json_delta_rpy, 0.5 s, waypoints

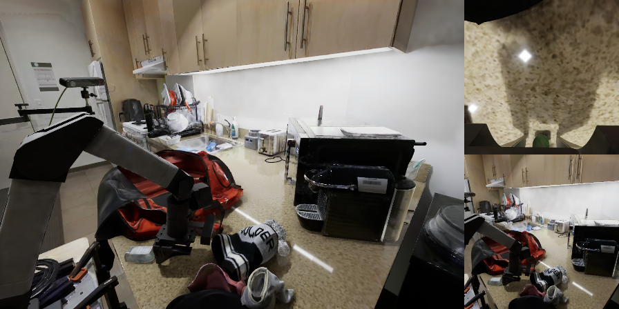R 296 39 16, -11 8 -99, -71 -71 2, 42. Camera 161 -434 471, 63 70 -33, 74 -67 -3

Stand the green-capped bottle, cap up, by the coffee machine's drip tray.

{"arm": {"position": {"x": -1.6, "y": 3.6, "z": 1.5}, "rotation": {"roll": 1.9, "pitch": 0.2, "yaw": 1.0}, "grip": 0.19}}
